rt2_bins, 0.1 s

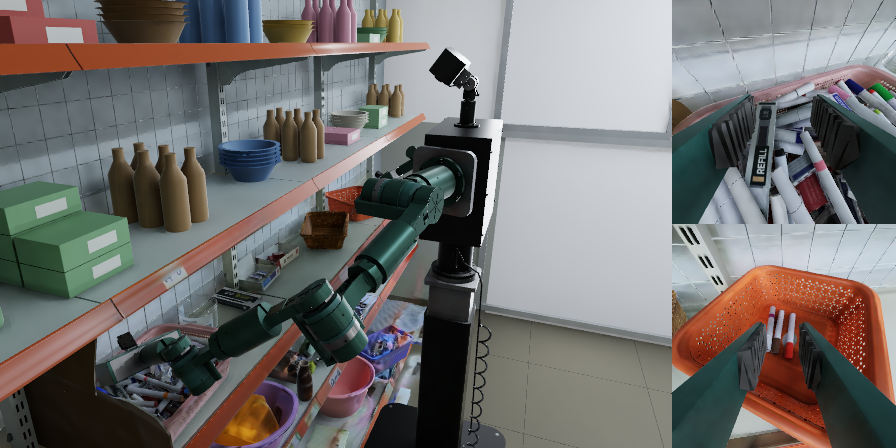R 459 -750 133, 81 -9 -58, -12 -99 -1, 28. L 542 725 130, 80 -30 -52, -35 -94 1, 45. Camera -225 1396 779, 35 -87 -34, -93 -37 0

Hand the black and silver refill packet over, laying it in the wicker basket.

0 128 128 128 128 128 128 166 128 128 126 130 132 127 118
